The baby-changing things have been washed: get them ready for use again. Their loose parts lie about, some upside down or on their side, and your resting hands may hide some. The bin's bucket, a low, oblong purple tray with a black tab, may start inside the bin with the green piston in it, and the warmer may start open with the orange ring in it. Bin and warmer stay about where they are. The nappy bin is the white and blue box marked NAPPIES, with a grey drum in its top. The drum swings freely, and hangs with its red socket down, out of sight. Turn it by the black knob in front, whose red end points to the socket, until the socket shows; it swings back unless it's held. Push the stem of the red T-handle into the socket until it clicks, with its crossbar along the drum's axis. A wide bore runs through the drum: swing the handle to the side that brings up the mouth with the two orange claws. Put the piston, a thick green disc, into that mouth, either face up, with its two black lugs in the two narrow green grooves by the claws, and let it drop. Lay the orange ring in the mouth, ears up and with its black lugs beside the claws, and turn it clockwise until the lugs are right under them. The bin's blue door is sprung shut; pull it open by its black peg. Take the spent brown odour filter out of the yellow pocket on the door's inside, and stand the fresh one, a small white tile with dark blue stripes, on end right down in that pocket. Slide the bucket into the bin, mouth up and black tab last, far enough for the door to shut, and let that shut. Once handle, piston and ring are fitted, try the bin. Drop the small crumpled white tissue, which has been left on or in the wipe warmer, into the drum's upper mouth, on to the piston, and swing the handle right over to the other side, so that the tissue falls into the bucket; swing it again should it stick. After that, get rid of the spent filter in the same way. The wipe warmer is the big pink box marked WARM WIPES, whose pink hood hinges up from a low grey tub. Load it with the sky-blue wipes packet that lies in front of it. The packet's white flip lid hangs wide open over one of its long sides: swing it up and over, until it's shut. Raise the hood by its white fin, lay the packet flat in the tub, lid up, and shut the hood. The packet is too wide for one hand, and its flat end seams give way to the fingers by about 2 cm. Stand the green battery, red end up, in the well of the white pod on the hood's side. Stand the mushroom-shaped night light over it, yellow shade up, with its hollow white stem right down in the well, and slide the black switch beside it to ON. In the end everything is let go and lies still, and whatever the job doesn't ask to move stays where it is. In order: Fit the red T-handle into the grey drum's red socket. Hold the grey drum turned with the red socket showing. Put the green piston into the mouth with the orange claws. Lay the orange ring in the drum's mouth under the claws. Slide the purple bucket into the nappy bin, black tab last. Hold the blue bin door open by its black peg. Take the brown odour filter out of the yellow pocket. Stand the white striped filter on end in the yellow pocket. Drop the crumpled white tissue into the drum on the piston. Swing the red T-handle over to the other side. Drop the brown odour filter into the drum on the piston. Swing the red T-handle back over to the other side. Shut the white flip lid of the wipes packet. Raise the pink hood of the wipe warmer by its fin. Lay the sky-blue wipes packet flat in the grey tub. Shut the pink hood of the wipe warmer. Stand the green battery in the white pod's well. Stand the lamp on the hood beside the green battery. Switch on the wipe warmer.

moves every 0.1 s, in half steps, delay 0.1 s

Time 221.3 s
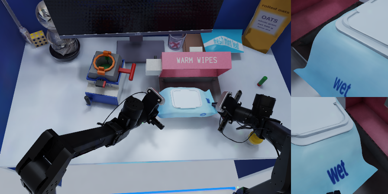C562 R569700347431546556551477583000 L521699346564547561569500427000

R468456503507470531500 L628438467506546474500
R456460504507468531500 L618442467507546476500
R450464515506468534500 L618446476507546476500
R441468528507468533500 L612450487508546474500
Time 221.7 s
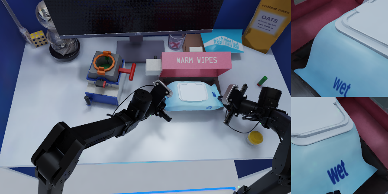C562 R576700355431546556552477582000 L528700354564548560569500427000

R426470527507466533500 L604452489508548474500
R418478516505466532500 L598460478508548474500
R413486503505466532500 L597468466508548474500
R415498488503468530500 L598478451506548474500
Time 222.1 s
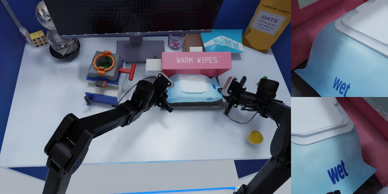C562 R578704365431545556551476582000 L529704364564548561569501427000

R416504482503468530500 L598482443506548474500
R417500478502468528500 L598476435508548474500
R420498473502470528500 L599472431506548474500
R422488470500470527500 L596466427504546474500
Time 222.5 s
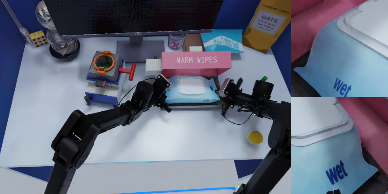C562 R578710367430545556552477582000 L529710367564548561569501427000

R426484470499472525500 L594466424501546477500
R445490473496480519500 L572472437500538482500
R460496478497486513500 L555478451501530485500
R469498480496488511500 L546480457501528485500
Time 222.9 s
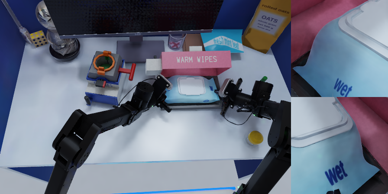C562 R578711367430544556551476582000 L529711367564547561569502427000

R478500482496492509500 L535484465500522490500
R486504485495494505500 L528488471500518492500
R491506488495496503500 L521490477499514494500
R497508488495498503500 L516490482499512494500
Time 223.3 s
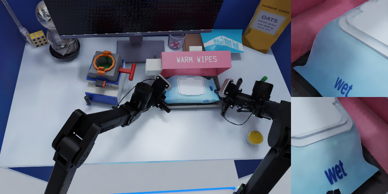C562 R578711367430544556551476582000 L529711367565546561568501427000

R500508492494500501500 L513492487499510496500
R503510493494502499500 L510494490499508496500
R505510495494504499500 L506494492500506498500
R511508493494504499500 L502492491500506498500
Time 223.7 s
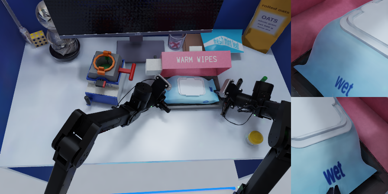C562 R578711367430544556551476583000 L529711367565546561568501427000

R517508494 L496492491500506498500
R518506496 L494490493500506498500
R514506499 L495490497
R510506500 L498492498
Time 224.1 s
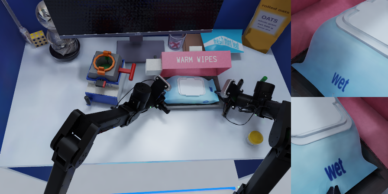C562 R579711366429544555551478583000 L528710366567546559566500425000

R508506500 L500496498
R508506500 L500496498
R508506500 L500494498
R506506501 L500494498
R506506501 L500496500
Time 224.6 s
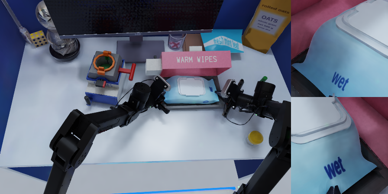C562 R579711366429544555551478583000 L528710365567545559566500425000

R506506501
R506506501
R504506501
R504504501
R502504502
R518482488 L492476483
R535460474 L484454465
R528444469498504500500 L483444451
